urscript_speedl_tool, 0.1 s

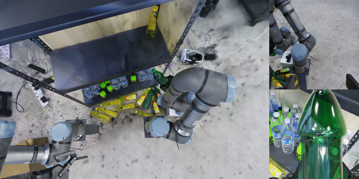R 223 1084 373, -52 61 59, 63 -20 75, 65. L -163 539 -147, 77 64 7, 14 -6 -99, 87. Camera 1677, 0 97 26, 100 0 0

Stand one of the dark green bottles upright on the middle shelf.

speedl(in_tool([0.202, 0.070, -0.077, -0.32, 0.35, 0.24]), a=5) # right
rq_move(180) # right
speedl(in_tool([0.000, 0.000, 0.000, 0.00, 0.00, 0.00]), a=5) # left
rq_move(2) # left
